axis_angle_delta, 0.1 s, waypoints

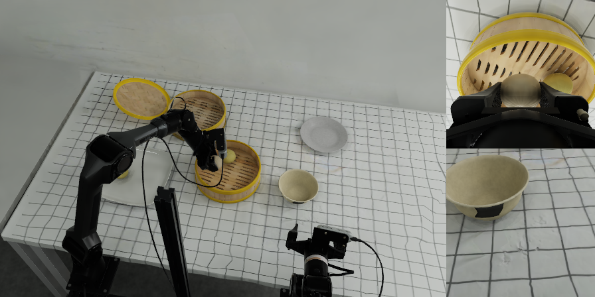R 168 -306 120, 90 -3 -43, -3 -100 -1, 100. L 377 20 91, 7 -41 -91, 98 21 -2, 45. Camera -411 -153 1137, 63 11 -77, 18 -98 0

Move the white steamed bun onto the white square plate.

left position: 0.0 0.2 1.1; rotation: 0.36 -0.73 -0.58 1.6; gripper: 4.3
